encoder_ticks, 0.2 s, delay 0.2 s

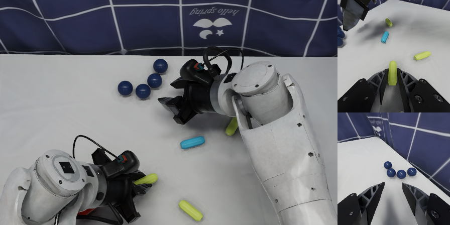R joints -59 -86 76 -64 -21 27 54, 564 6 56, 40 65 -64, 85 -52 0, 43. L joints 94 -80 -81 -108 41 39 -71, 375 61 29, 31 -53 -79, -86 -51 0, 18. Camera 104 6 815, 48 1 -88, 1 -100 0
1374,1071,2909,1319,1804,2354,2665,43,3115,1142,1127,823,2512,2497,1244,18

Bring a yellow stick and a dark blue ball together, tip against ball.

1449,998,2933,1441,1790,2379,2555,44,3115,1143,1127,823,2511,2497,1244,4
